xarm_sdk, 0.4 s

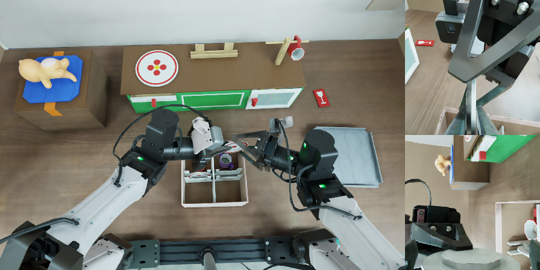R 262 -78 193, 44 87 -24, -3 -26 -97, 84. L 257 -39 199, 11 -95 -31, -99 -13 7, 6. Camera 68 28 791, 35 -1 -94, -3 -100 0
right.set_servo_cartesian([261.7, -78.0, 193.4, -104.1, -5.0, -25.5])
right.set_gripper_position(762)
left.set_servo_cartesian([257.2, -39.4, 198.7, 167.1, -71.8, -69.9])
left.set_gripper_position(57)

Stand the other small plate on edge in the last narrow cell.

right.set_servo_cartesian([240.4, -125.3, 209.4, -110.7, -10.8, -24.1])
right.set_gripper_position(767)
left.set_servo_cartesian([249.5, -44.1, 204.1, 178.7, -58.4, -82.0])
left.set_gripper_position(0)
